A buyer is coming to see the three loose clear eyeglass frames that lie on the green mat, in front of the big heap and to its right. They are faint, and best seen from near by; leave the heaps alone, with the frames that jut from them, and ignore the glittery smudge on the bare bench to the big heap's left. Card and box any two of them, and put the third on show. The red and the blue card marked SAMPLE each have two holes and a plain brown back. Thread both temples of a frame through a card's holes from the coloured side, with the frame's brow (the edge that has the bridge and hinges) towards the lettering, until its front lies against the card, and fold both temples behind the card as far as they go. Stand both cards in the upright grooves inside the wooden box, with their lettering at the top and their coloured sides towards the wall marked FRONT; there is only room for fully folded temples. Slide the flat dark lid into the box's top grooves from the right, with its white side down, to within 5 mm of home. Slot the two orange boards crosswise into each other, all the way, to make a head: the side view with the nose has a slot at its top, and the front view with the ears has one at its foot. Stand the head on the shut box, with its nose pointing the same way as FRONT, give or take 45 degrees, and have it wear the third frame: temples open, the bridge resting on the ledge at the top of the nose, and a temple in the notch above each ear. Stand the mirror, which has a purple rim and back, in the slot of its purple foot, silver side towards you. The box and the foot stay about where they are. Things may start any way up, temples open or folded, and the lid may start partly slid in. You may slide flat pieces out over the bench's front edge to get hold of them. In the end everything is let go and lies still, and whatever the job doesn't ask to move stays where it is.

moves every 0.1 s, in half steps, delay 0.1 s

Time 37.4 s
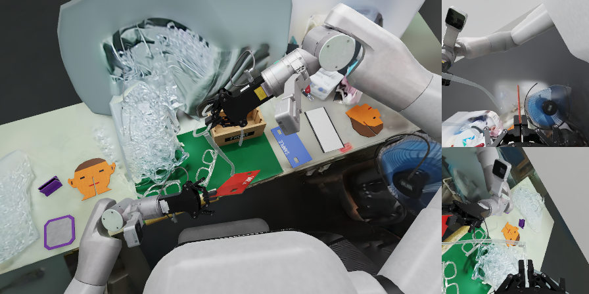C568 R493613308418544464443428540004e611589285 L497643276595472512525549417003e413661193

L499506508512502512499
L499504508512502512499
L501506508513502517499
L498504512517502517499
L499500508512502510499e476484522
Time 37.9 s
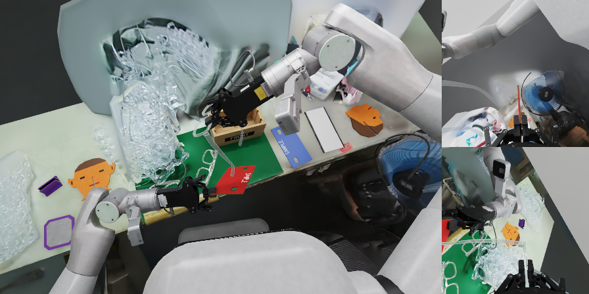C568 R493613308418544464443428540004e611588285 L498645278598484507516562423003e408659199

L498502510512500512499e474482524
L499508508515502517499
L498502510517502517499
L499500508512502512499
L499498504505500505499
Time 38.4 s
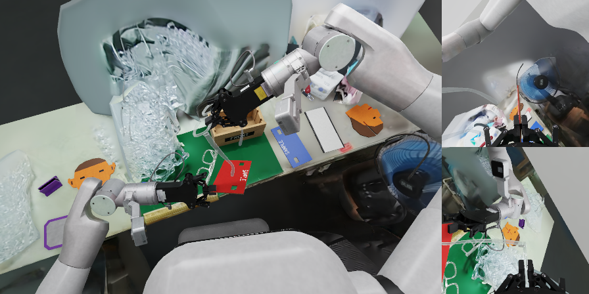C568 R493613308418544464443428540004e611588285 L497646279600495505507572431003e404656203

Le491492507
Le491492505
hold
hold
hold
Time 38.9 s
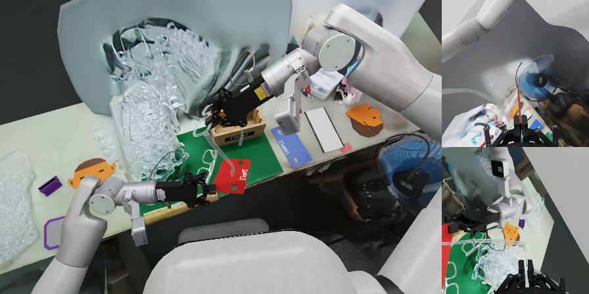C568 R493613308418544464443428540004e611589285 L497646280600495505507572431003e403655204

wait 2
R502522488498502498498
R506544477499502494498
R509546473499502494498
R506534477
R505530485
R504534490
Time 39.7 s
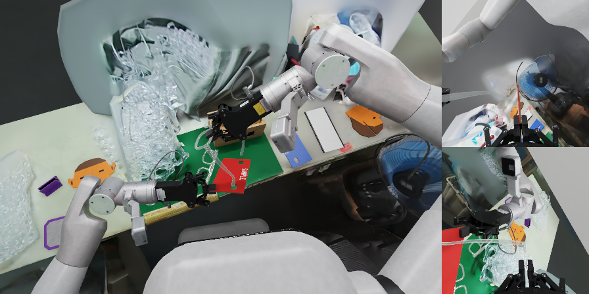C568 R493621303419547465442429541004e614591283 L497646280600495505507572431003e403655204

R503536496
R502536498
R505534495497502504498
R508530489497502506498
R516524491494506511498
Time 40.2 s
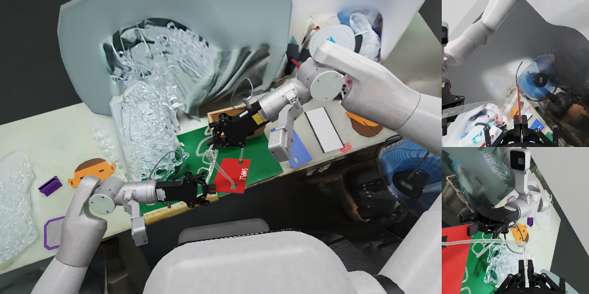C568 R494629301417544465444428541004e616594282 L497646280600495505507572431003e403655204

R523516498493510519498
R528516501492512523498
R529516499492510523498
R527516497492510521498
R527516497492510521498
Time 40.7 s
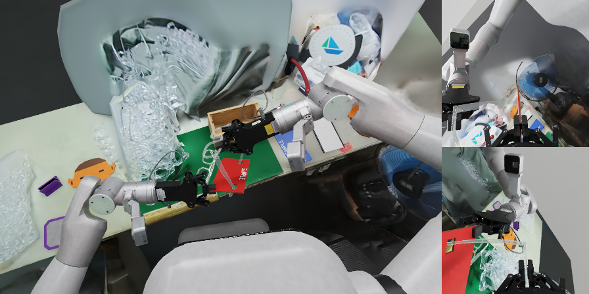C568 R499631301408525471463421549004e622600275 L497646280600495505507572431003e403655204

R525516494492510521498
R525518494492512521498
R526518492495514519498e525528460
R528518491495516519498
R522524488489514514498
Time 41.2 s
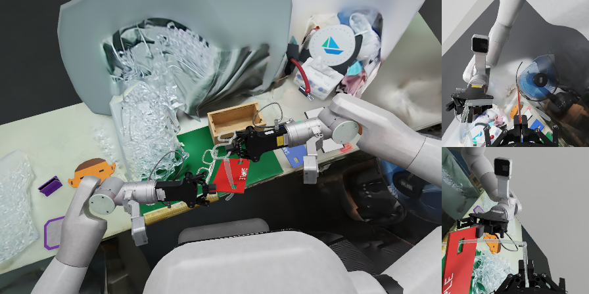C568 R504632300402505481485417554004e627605268 L497646280600495505507572431003e403655204

R517534485484510507498
R505534485485498495498
R498534486484488485498
R496526487490488486498
R496522485494492489498
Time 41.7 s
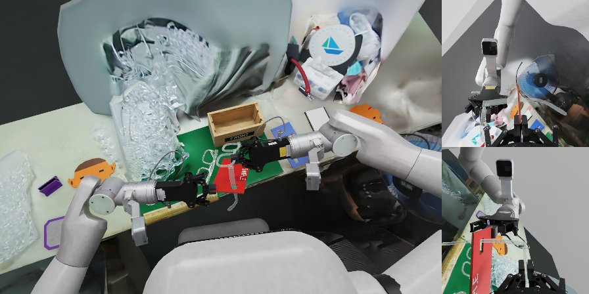C568 R506640297403507478481425564004e628607266 L497646279600495505507572431003e403655204

R498520486495494491498
R500514488497496495498
R502512488
R504512489
R504512487
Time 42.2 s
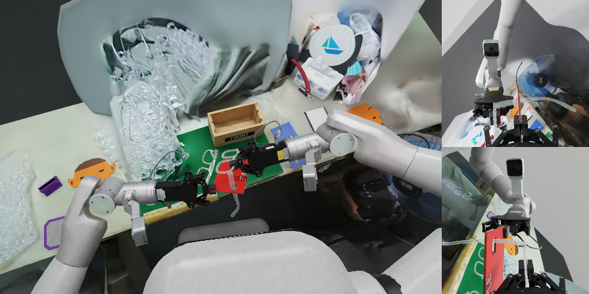C568 R506644294404510475476428565004e628607267 L497646279600495505507572431003e403655204

R504512489
R504512489
R503508492
R503504496
hold
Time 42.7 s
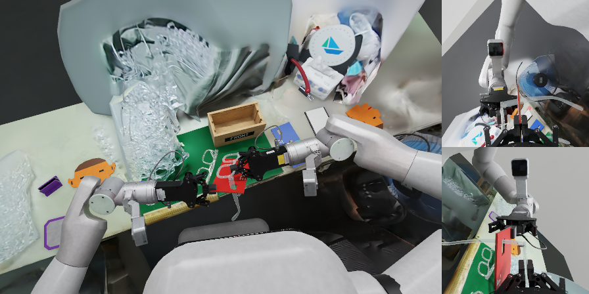C568 R506645292404510475476428565004e628608266 L497646280600495505507572431003e403655204

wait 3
R502502498500500500514
R500502498500500500510
R500500500500500500507
hold
hold
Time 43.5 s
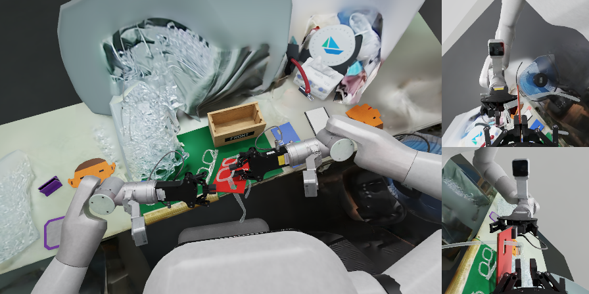C568 R506645292404510475476428565013e628608266 L497646280600495505507572431003e403655204

hold
R511498504
R519498505
R521498508
R517498507
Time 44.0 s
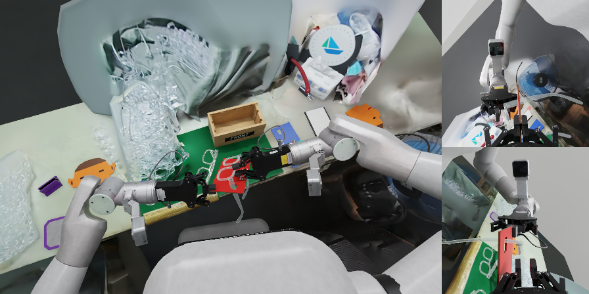C568 R509645292404510475476428565013e629607265 L497646280600495505507572431003e403655204

R517498507
R515500507
R515500507
R513498504
R510498504
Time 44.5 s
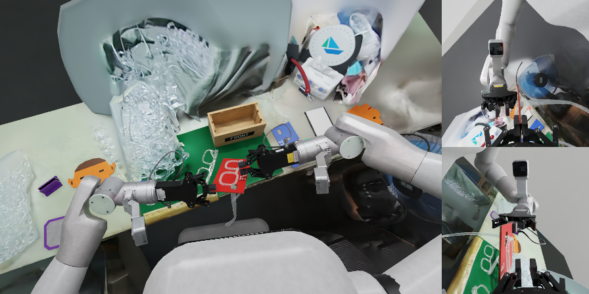C568 R513645293404510475476428565013e630606263 L497646280600495505507572431003e403655204

R504500503
hold
hold
hold
R510496502502500500488 L492498501
R517494505502500500488 L484498501
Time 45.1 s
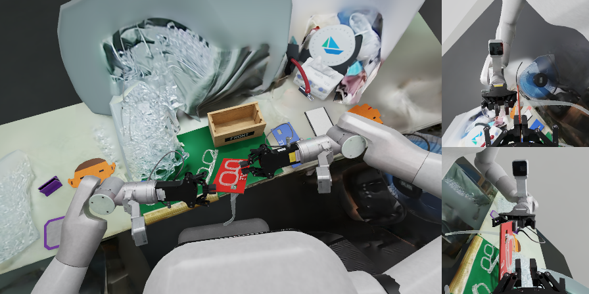C568 R514644294404510475476428565006e630606262 L497645280600495505507572431003e402655204

R519494507500500498495 L480500499
R517494507 L482500497
R515494507 L482500497e480478501
R515496507 L484500499e479476502
R513496504 L486502498
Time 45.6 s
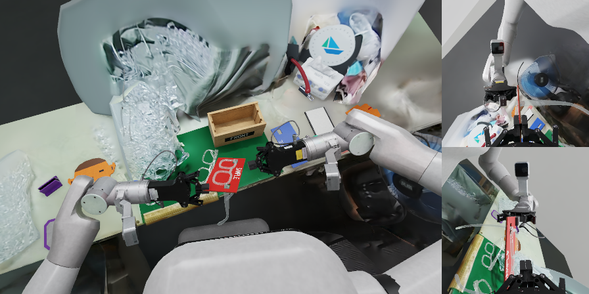C568 R518643295404510475475428565000e631605261 L492645280600495505507572431003e400652203

R513496504 L488500498
R511496504 L490500498
R511496504 L490502498
R510496504 L490502498
R510498504 L490500498e487484504
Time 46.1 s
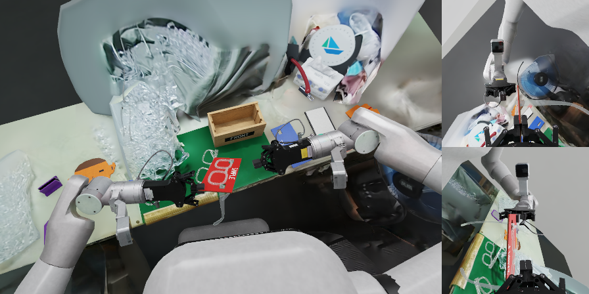C568 R520642295404510475475428565000e632604259 L490644280600495505507572431003e397649203

R510498504 L490500498e485482504
R511496504 L490502498
R510496504 L490500498
R510496504 L490500498
R510498504 L490500498
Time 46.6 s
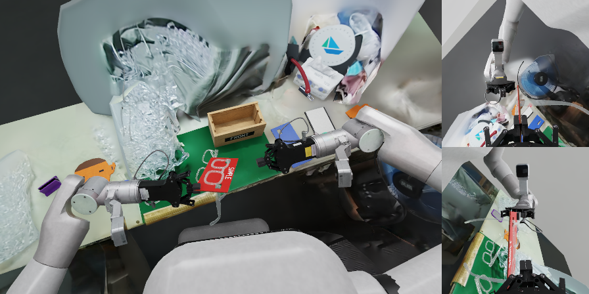C568 R523641296404510475475428565000e632604258 L487644279600495505507572431003e395646203

R511498504e504508490 L490502498
R508498503e504508490 L494502499
R504502501 L496502497
Le493492503
hold
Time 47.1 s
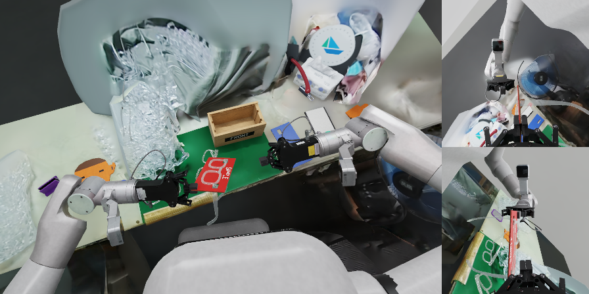C568 R524641296404510475475428564000e633604257 L486644279600495505507572431003e395645203

hold
hold
hold
L504500501e499500506
L507502505504500503499e496496513
L512502514509500506499e490490523
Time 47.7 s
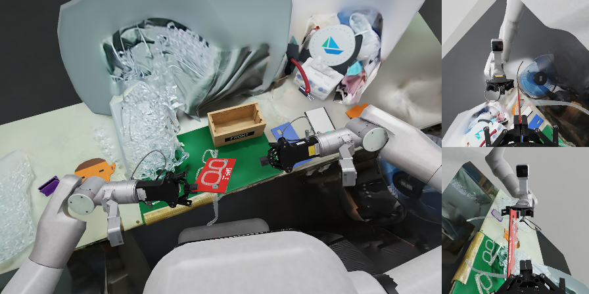C568 R524641297404510475475428564000e633604257 L487644280600496505506573432003e393643204

L517502521513498508499e486482532
L518502527515498509499e483476538
L518502527518498511499e481468541
L515504531522496512499e478460543
L511502530526496513499e477454541
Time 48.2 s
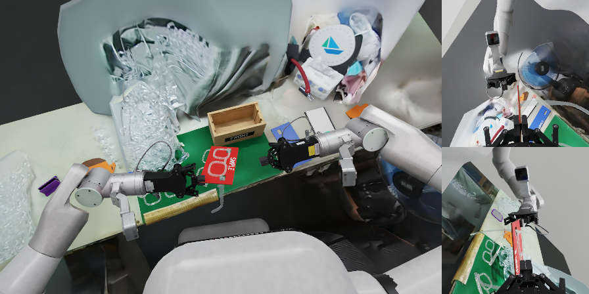C568 R524641296404510475475428564000e633604257 L491645286600503508502583444003e390637212

L505502529528496515499e477448537
L495500530528496513499e478442531
L486496524530498511499e480440523
L478496521530498511499e481440515
L471492517529496511499e483440505
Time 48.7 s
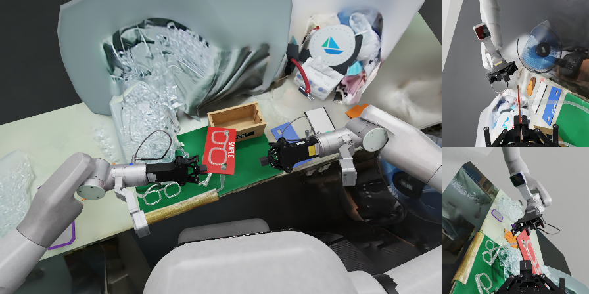C568 R524641296404510475475428564000e633604257 L490645293599510513494594467003e385625219

L465490512527498509499e486444498
L464486506525498506499e489450492
L463486504522498504499e492456486
L466484498520500503499e493462484
L468486496516500503499e495470485
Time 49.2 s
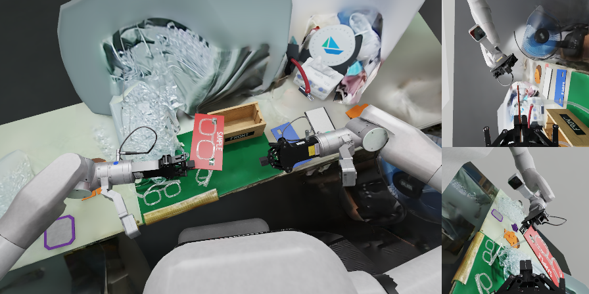C568 R524641296404510475475428564000e633604257 L482642294598512516490599488003e382613218

L472486497512500500499e496476485
L478490498510498500499e498484487
L486494500506498501499e499490492
L494496499e499496496
hold
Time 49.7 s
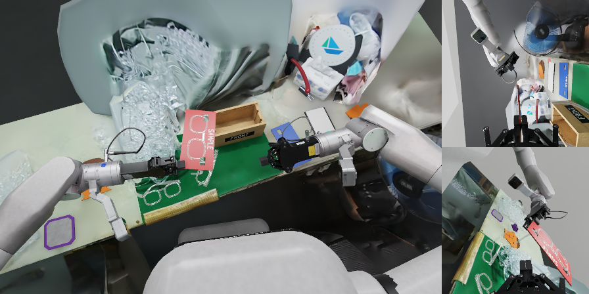C568 R524641296404510475475428564000e633605257 L478640293598511517489599495003e381609215

hold
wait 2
R490502500493502503500e497504504
R460506495476508508500e491518515
R425516487453514514500e485536526
R403530475432518515500e478554531
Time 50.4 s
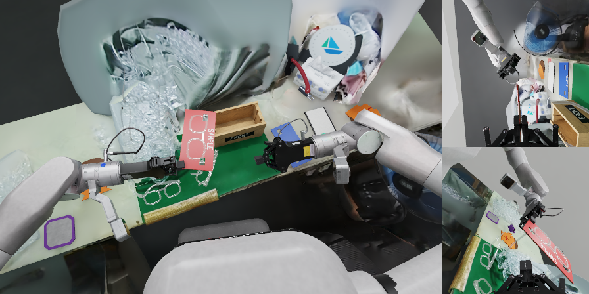C568 R517642297402501481484438577000e631609259 L478640293598511517489599495003e381609215

R396548468421520513500e473570528
R398558458417518510500e470578519
R409564450422516505500e470578509
R428556449437512501500e476566500
R456536460461506501500e484544497
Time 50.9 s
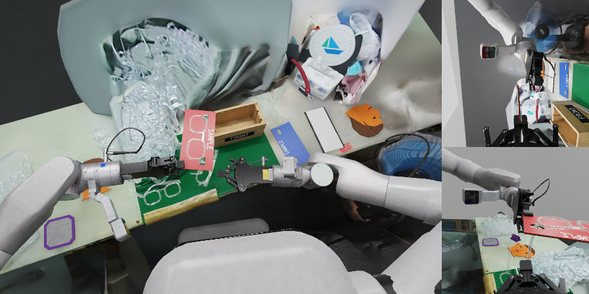C568 R494655290400491503504498600000e626622263 L478640293598511517489599495003e381609215

R481514478484500501500e492520499
R495502495
hold
hold
hold
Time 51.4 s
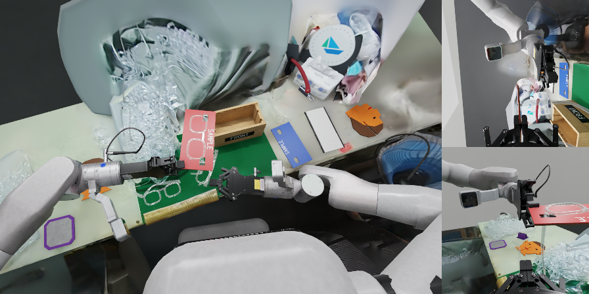C568 R492657287401491504504506600000e623627264 L478640293598511517489599495003e381609215

hold
R472500507500502502500
R449500515
R455500527
R473502540
R491504553
R496500556
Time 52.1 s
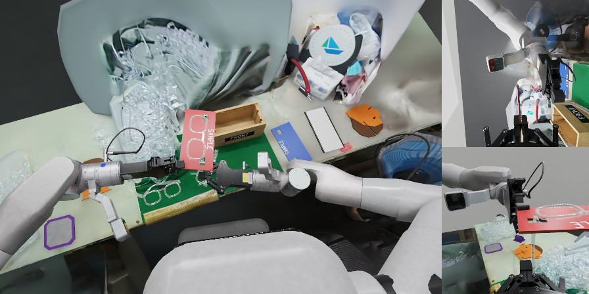C568 R484658295401490505504507600000e618631268 L478640293598511517489599495003e381609215

R502490559
R504480558
R505472552
R505470543
R502468533
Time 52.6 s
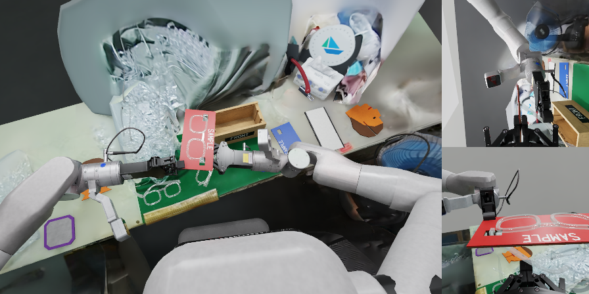C568 R485654307401490505504507600000e617630271 L478640293598511517489599495003e381609215

R503468527
R505472519
R506474513
R521508510
R537542508
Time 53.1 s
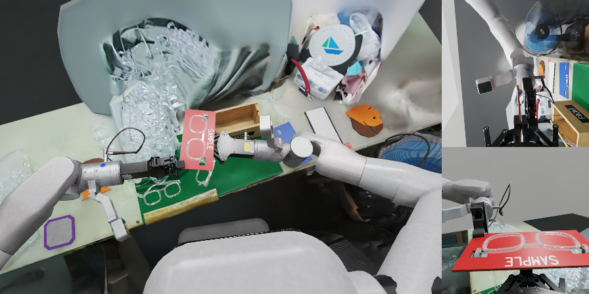C568 R487648311401489504504505600000e617628273 L478640293598511517489599495003e381609215

R537552508
R523538532
R510522559
R505518576
R501508553
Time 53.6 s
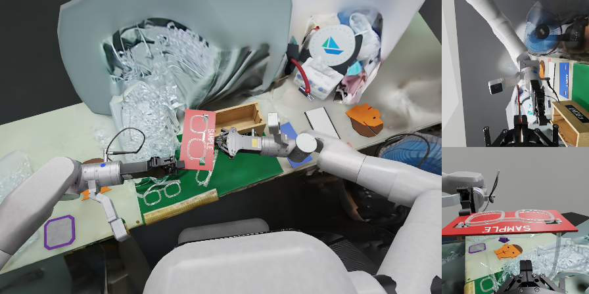C568 R492657321401490505504506600000e614630274 L478640293598511517489599495003e381609215

R493508554
R487510563
R486508567
R472504530
R458500497
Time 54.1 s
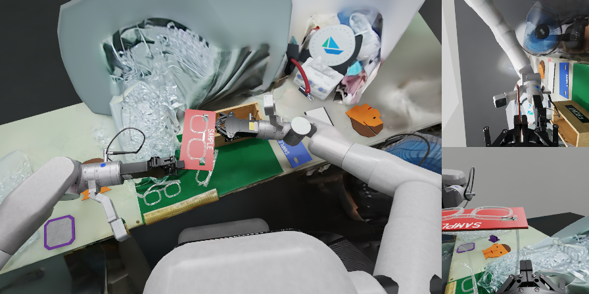C568 R490660334401490506505506600000e608633278 L478640293598511517489599495003e381609215

R468498460
R486498439
R501492433
R503484438
R503472448
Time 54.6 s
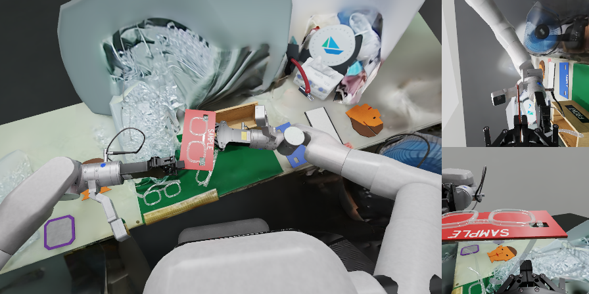C568 R485657321401490505505506600000e610632277 L478640293598511517489599495003e381609215

R506468454
R508466467
R506468475
R504470487
R505472493
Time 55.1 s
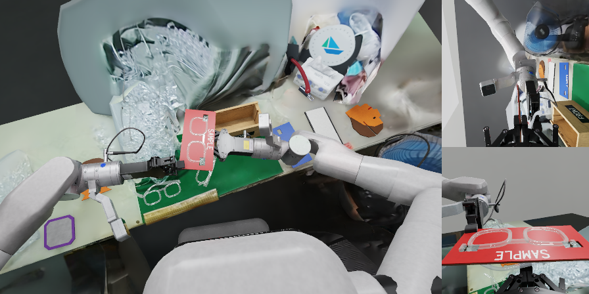C568 R486650313401490505504506600000e616629273 L478640293598511517489599495003e381609215

R506498499
R508520499
R506526499
R509520497
R514514498
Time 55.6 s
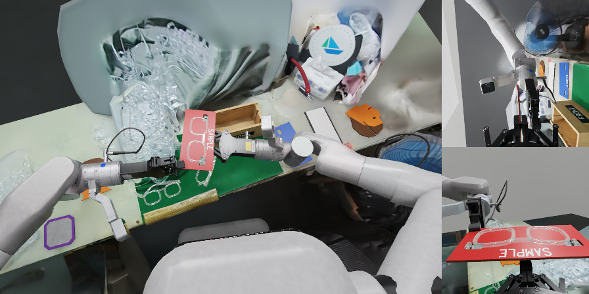C568 R487651312401489505504506600000e617628272 L478640293598511517489599495003e381609215

R516516499
R516516501
R514514500
R514514500
R516514499
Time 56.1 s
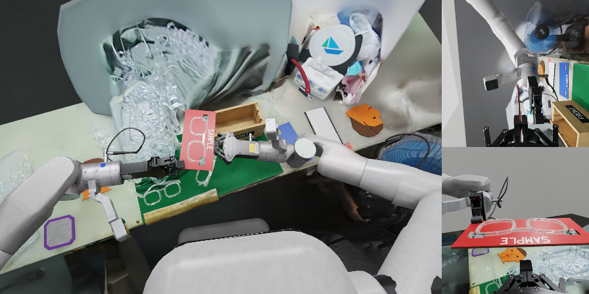C568 R490654312401489505504506600000e617628271 L478640293598511517489599495003e381609215

R512512500
R508508501
R504504501
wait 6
L495512505515500505499
L490522508531498507499
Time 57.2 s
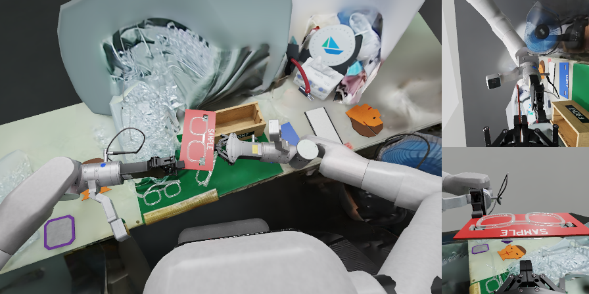C568 R492655312401490505504506600000e618628271 L478641293598512517488599500003e381609215

L493514507519498505499
L493516505519498505499
L490520508531496509499
L493516505519498505499
L493514505519498505499
